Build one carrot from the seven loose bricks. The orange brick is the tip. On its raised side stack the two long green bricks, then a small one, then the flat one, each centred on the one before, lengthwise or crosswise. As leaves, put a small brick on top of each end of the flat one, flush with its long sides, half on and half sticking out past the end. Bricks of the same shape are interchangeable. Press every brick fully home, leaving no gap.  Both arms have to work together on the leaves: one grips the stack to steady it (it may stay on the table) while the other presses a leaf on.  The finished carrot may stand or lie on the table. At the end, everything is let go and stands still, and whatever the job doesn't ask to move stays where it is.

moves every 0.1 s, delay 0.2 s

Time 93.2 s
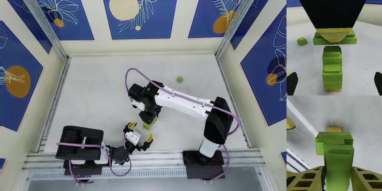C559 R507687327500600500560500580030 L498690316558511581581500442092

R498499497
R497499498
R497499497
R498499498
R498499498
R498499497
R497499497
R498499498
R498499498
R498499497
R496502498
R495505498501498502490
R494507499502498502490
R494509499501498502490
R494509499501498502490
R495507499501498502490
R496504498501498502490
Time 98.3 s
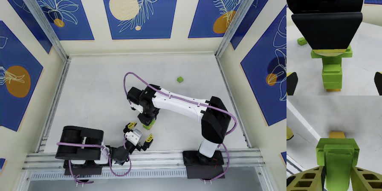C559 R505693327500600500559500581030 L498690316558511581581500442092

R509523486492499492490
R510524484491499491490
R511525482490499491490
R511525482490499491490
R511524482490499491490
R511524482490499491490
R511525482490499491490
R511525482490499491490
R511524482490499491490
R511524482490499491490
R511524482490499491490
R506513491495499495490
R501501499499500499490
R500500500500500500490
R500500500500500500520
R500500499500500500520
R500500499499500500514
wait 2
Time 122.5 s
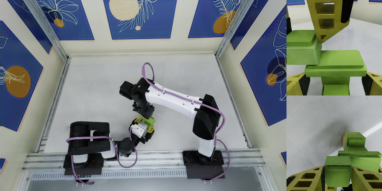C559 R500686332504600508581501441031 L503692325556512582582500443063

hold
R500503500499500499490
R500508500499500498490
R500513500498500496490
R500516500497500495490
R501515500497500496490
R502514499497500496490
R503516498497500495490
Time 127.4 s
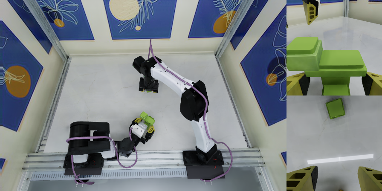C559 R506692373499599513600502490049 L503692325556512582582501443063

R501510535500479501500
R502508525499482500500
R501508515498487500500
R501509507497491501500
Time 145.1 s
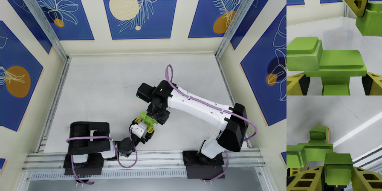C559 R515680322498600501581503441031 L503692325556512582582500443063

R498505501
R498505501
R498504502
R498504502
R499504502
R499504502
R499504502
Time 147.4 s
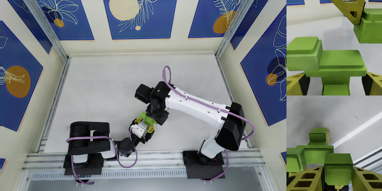C559 R515682322500600501580501440031 L503692325556512582582500443063

R495508498499499502490
R496511497
R497512496
R496513496497499501490
R495512496497500502490
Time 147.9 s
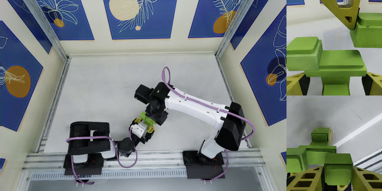C559 R513683322499600502580502440031 L503692325556512582582500443063

R496509496497500502490
R497506495497500502490
R498504495497500501490
R499504494497500501490
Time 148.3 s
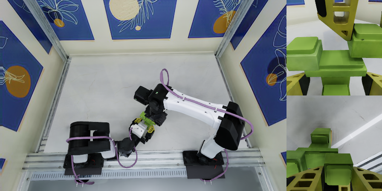C559 R513685322498600502580503441031 L503692325556512582582500443063

R499504494497500501490
R499504494497500501490
R499504494497500501490
R500504494497500501490
R500504494497499501490
R500502495
R499501496
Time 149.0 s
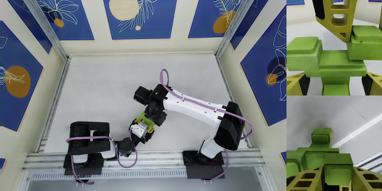C559 R512686322498600502580503440031 L503692325556512582582500443063

R499501496
R499501497
R499501496
R499501496
R499501496
R499501496
R499501497
R500501497
R500500498
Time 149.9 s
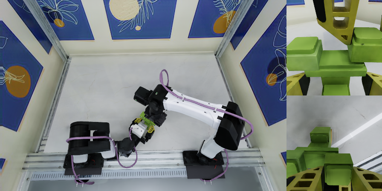C559 R512686322498600501580503440031 L503692325556512582582500443063

hold
hold
hold
R501501499
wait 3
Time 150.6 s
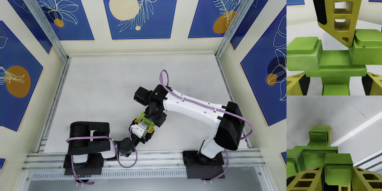C559 R512687321498600500580502440031 L503692325556512582582500443063

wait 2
R500503500500500499490
R500507500498500498490
R500510500498500496490
R500514500497500495490
R501512500497500495490
R502512498497500495490
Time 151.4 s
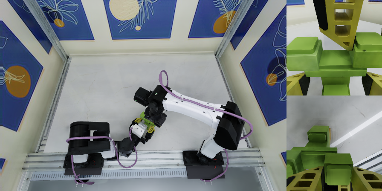C559 R512688321498600499580501441031 L503692325556512582582500443063

R504513498497500495490
R505515497496500494490
R508516496496500493490
R510518495495500492490
R510518494495500492490
R510518494495500492490
R510518495495500492490
R510518494495500492490
R510518495495500492490
R510518495495500492490
R510518494495500492490
R510518494495500492490
R510518494495500492490
R505509497498500496490
R500499500500500500490
R500500500500500500514 L500500501500500500531
R500500500500500500513 L500500501500500500531
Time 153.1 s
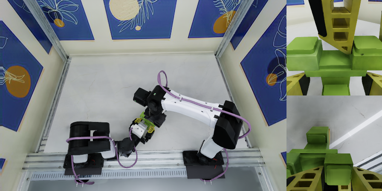C559 R512689321499600499580500441031 L503692325557512582582501443063

R501500500500500500510 L500500501500500500519
L499502501
R501499500 L499502501
L499503501
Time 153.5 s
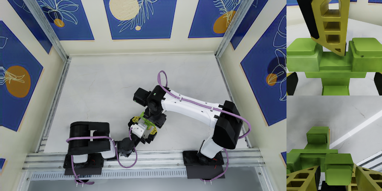C559 R512689321499600499580500441042 L503692325557511582582499443092

R500491500502500503500 L494504495
R500484500503500505500 L489505488
R501475500505500508500 L483505481
R502468500507500511500 L479503476
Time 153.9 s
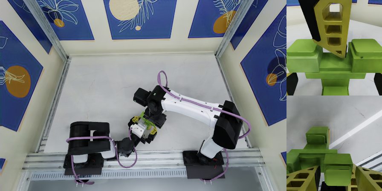C559 R512688321499600499580500441042 L503692324557511581582499443092

R511468494506500509500 L478500480501497502500
R517473490503500505500 L480495486501496500500
R521480488 L482495492501495500500
R523489487 L486497497501495501500
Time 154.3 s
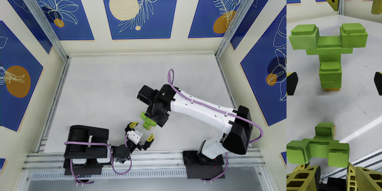C559 R513680321489599505580512441042 L500693316560512579580500440092

R524494487 L489500500501496502500
R522496487 L491502502501496503500
R519495490 L491503501501497503500
R516495491 L492503501501497503500
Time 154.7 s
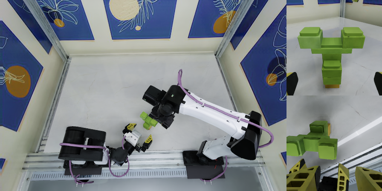C559 R517677318488599506580513441042 L498691315559511580581498441092

R515496492 L492503501501497503500
R515496492 L493502501501498503500
R516496492 L493502500501498503500
R513496494 L493503500501498504500
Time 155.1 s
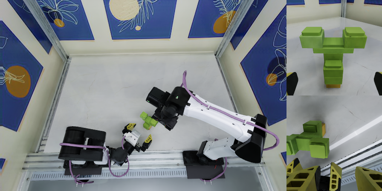C559 R520677316488599505580513441042 L497691315558511581581498442092

R511496495 L494503500501498504500
R508497496 L494503500501498504500
R508497496 L493503500501498504500
R508497497 L493503500502498504500
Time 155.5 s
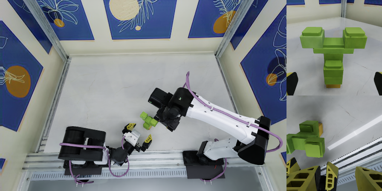C559 R522676315488599505580513441042 L497691315558511581581497442092

R508497497 L493503500502498504500
R507497497 L493503500502498504500
R507497497 L493504501502498504500
R507497497 L493504501502498505500
R507497497 L495504501501498504500
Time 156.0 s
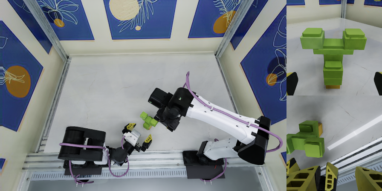C559 R522676314488599505580513441042 L497691315558510581581497442092

R507497497 L496504500501499504500
R507497497 L496504500501499505500
R507497497 L496504500501499505500
R506497497 L496504500501499505500
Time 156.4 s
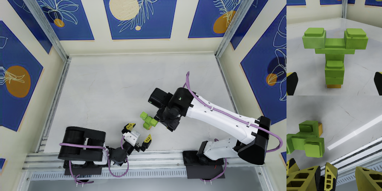C559 R522676314488599505580513441042 L497691315558510581582497442092

R504498498 L496504500501499505500
R502499499 L496505500501499505500
L496505500501499505500
L496505500501499505500
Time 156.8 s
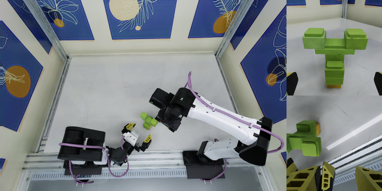C559 R524676314489599505580512441043 L497691315558510581582497442092

L496505500501499505500
L496505500501499505500
L496505500501499505500
L496504500501499504500
L497503500501499503500
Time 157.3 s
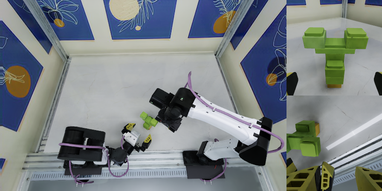C559 R524676313489599505580511441043 L496691315558510581582497442092

L498502501
hold
hold
hold
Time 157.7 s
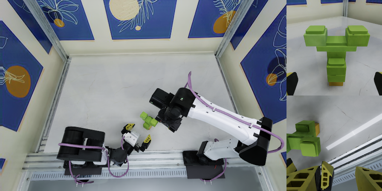C559 R524676313489599505580511441043 L496692315557511581582499443092

hold
hold
hold
hold
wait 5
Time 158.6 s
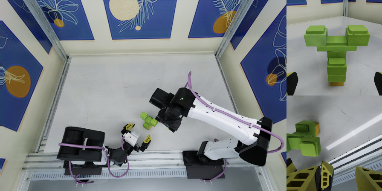C559 R524676313489599505580511441043 L496692315557511582582500443092

done
